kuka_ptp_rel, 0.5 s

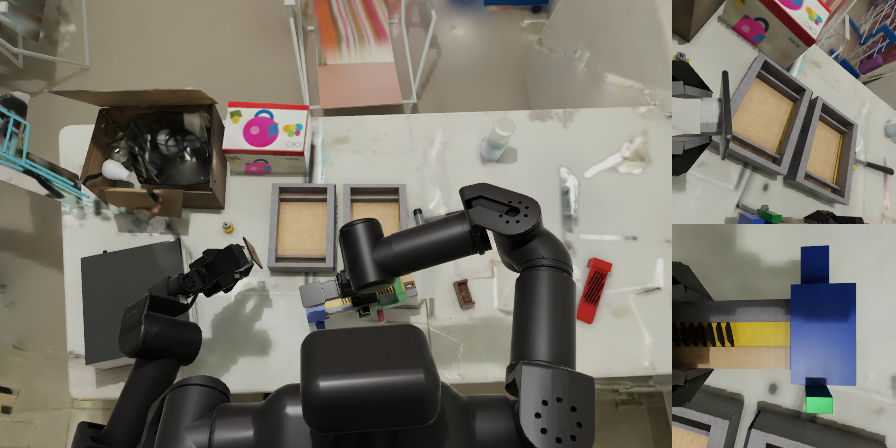R joints -81 -15 111 -110 -67 71 1, 278 -20 95, -1 1 -100, 98 20 -1, 50. L joints 24 39 5 -140 -15 43 -54, 350 232 204, 49 -44 -75, -84 -46 -27, 32. Camera 36 23 1308, 33 0 -94, -3 -100 -1

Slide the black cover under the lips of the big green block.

R: PTP_REL {A1 -14.89, A2 -3.67, A3 16.87, A4 -12.97, A5 19.75, A6 -16.01, A7 15.83}
R: GRIP(7.7)
L: PTP_REL {A1 2.60, A2 7.18, A3 -1.07, A4 7.01, A5 -3.03, A6 -24.02, A7 3.65}
L: GRIP(0.0)
